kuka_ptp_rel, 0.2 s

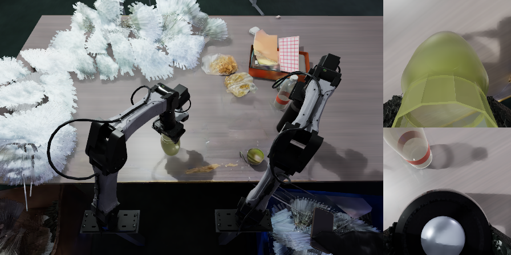R joints -32 111 115 -66 0 -1, 400 -496 219, 40 -24 -89, -52 -86 0, 68. L joints -36 114 101 -79 0 0, 300 34 114, -3 2 -100, -59 -81 0, 71. Camera -171 -45 912, 54 -1 -84, -1 -100 1

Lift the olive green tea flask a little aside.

R: GRIP(27.5)
L: PTP_REL {A1 0.04, A2 -0.04, A3 -0.07, A4 0.15, A5 0.21, A6 -0.03}
L: GRIP(30.6)
